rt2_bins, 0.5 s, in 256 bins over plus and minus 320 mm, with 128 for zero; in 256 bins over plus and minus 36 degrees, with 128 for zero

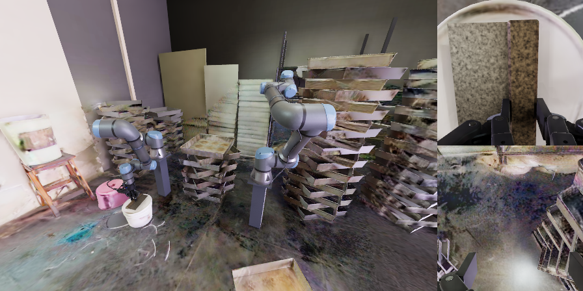R 374 -531 875, 49 1 -87, 1 -100 -1, 88. L -335 473 203, 0 0 -100, -22 98 0, 28. Camera -984 -559 1108, 85 36 -39, 39 -92 0

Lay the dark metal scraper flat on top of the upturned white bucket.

0 128 128 128 128 128 128 0 127 129 126 128 128 128 255
